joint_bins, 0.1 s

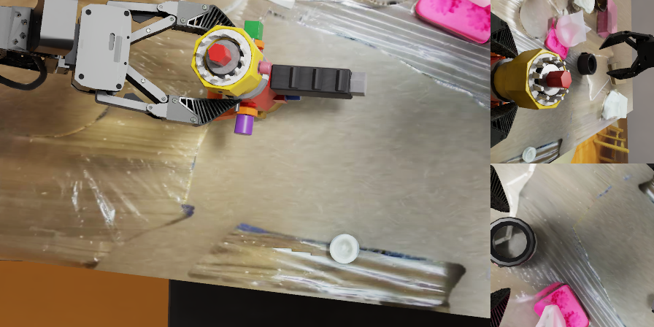R joints -93 -56 142 -84 -9 -16 37, 341 -337 72, -14 20 -97, 83 55 -1, 89. L joints -64 46 -119 -88 43 -20 -22, 306 2 108, -7 -86 -51, -100 8 -1, 57. Camera 146 -210 901, 8 25 -96, 2 -97 -25

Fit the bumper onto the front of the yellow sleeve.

130 129 128 132 129 125 126 240 128 128 128 129 128 128 128 43
